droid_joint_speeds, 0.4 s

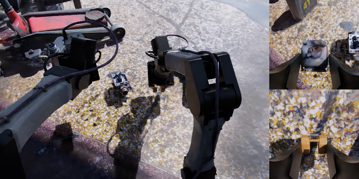R joints -5 105 69 -26 5 9, 404 -272 57, 46 -13 -88, -26 -97 0, 47. L joints -35 97 79 -20 -30 -21, 423 25 205, 85 3 -53, 2 -100 -2, 56. Camera -123 7 750, 60 -20 -77, -31 -95 0

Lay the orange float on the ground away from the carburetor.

[0.00, 0.02, -0.02, 0.03, 0.00, 0.00, 0.13, 0.00, 0.00, 0.00, 0.00, 0.00, 0.00, 0.83]
